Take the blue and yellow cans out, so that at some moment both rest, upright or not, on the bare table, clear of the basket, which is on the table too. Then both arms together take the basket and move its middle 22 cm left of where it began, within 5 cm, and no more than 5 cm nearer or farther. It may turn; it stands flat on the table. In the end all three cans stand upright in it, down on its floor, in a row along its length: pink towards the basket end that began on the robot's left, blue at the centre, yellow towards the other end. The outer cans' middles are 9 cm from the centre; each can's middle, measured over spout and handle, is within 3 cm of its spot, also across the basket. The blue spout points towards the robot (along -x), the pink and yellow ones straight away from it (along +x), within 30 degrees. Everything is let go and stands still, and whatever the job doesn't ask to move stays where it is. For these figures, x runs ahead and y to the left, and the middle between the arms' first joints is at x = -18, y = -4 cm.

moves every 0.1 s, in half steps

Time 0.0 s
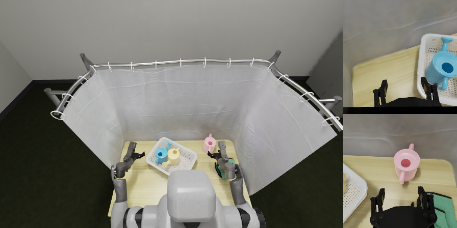C549 R571770390488560579599501514072e597757265 L433770391521558579597500474073e428756265

L511504497495504502469
L520506492486506504469
L534508491480512508479
L544508490475516509495
L548510487472516510500
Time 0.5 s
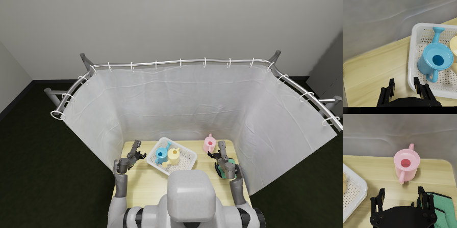C549 R571770390488560579599501514072e597757265 L440772388525570567594498466042e420751272

L548512487473516513500
L544524478467518519500e357348569
L546530470461520522500e380340592
L539532469459520526500e413344608
L531532471460518528500e445360611
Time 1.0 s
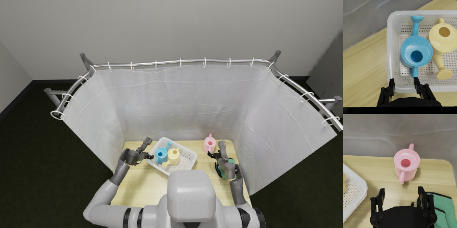C549 R571770390488560579599501514072e597757265 L455775384527585545588497453042e399728286

L508518484475510521500e474406574
L506516492487508516500e493450546
L511516497493508510500
L524518493494508503500
L519516494495506504500
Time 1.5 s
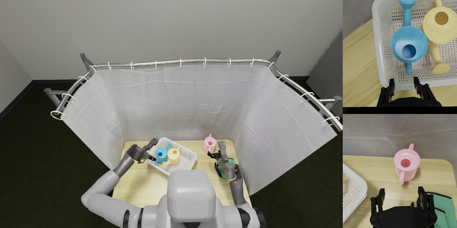C549 R571770390488560579599501514072e597757265 L458779382522591534585500447042e397718297

L511510497496504503500e500482516
L508508498
L504508500499502502500
L508512498499504502500
L510510498e498478512
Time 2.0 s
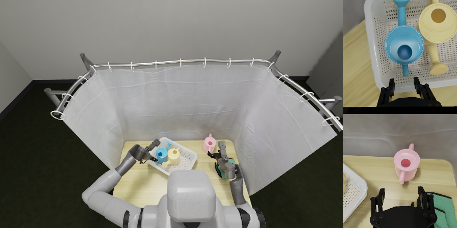C549 R571770390488560579599501514072e597757265 L461782381522592532583500444042e398716300

L509510496497504501500e497472514
L500508500
hold
hold
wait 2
L503518504
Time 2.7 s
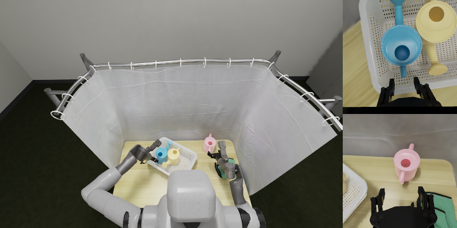C549 R571770390488560579599501514072e597757265 L462784381521593531582500443042e398713302

L505536507
L509552505
L510558507
L509548505498500499486e509498516
L506536501498500499486e505490516
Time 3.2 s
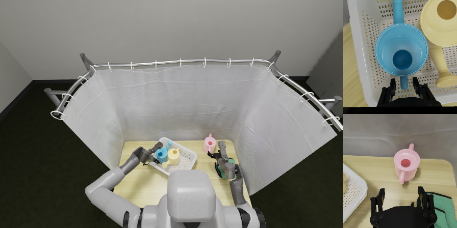C549 R571770390488560579599501514072e597757265 L464795383522593531582500443034e400716305

L499516502499500502462
L499506502499500502469
L500500500500500500482
L498500499500500500486
L495478502500506500486
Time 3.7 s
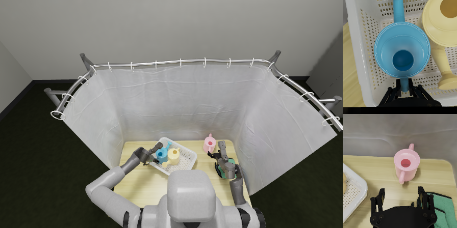C549 R571770390488560579599501514072e597757265 L464796383521593531582500443015e400715306

L491456504500514500486e487460502
L483422511502522501490e483442502
L476400515502526501490
L474386518503528499490
L475384516503530499490
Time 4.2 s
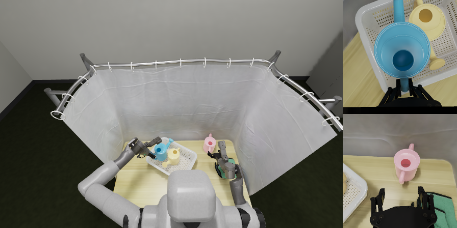C549 R571770390488560579599501514072e597757265 L460775385529593524566499425015e397702306

L482402500502534501490
L493420483502536501490
L508454459502536501490
L518476446503536499490
L524494434500536500490
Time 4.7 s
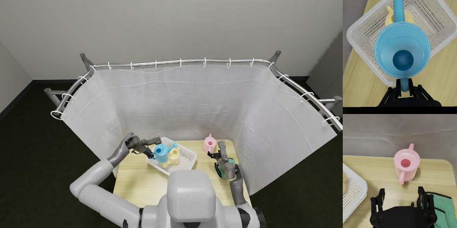C549 R571770390488560579599501514072e597757265 L461762376535593515539500408015e394693302

L524498434500536500490
L527500433500536500490
L526500434500534500490
L529500434500532500490
L529502434500530500490
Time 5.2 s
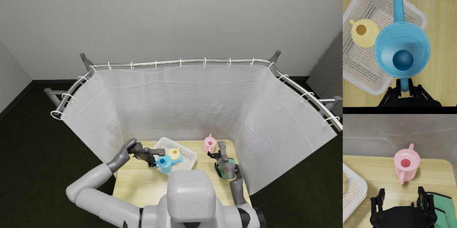C549 R571770390488560579599501514072e597757265 L468762360537593504509500400015e392691298

L530502435500530500490
L530504435500530500490
L530504435498530499490
L532506436498528499490
L531510437500528500490
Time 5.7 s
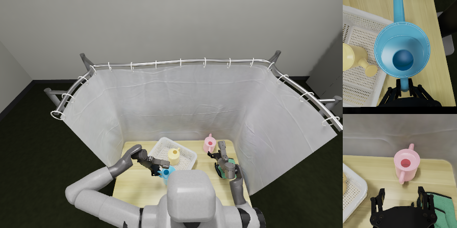C549 R571770390488560579599501514072e597757265 L475763344537593494484501401015e392692297

L532514436500528500490
L529534445498526499490
L523550458498524499490
L515564472497520501490
L509568482497516501490
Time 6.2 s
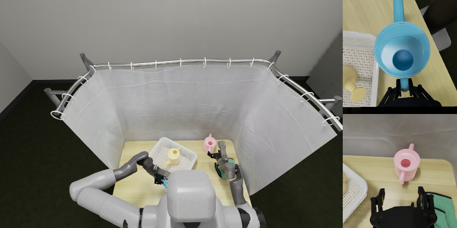C549 R571770390488560579599501514072e597757265 L481772335535593488465501406015e393693299

L504570493498510499490
L502568496498508499490
L500544496
L502538496497504501490
L502538501500504500490
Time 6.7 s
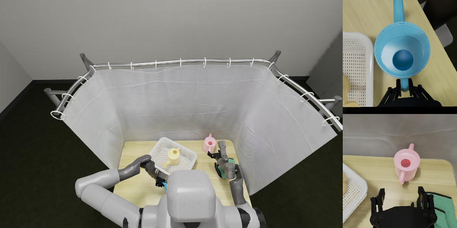C549 R571770390488560579599501514072e597757265 L481786335534593485459501409015e395697304

L501540498500504500490
L499530497
L501524498497502501490
L501520498
L501518498500502500490
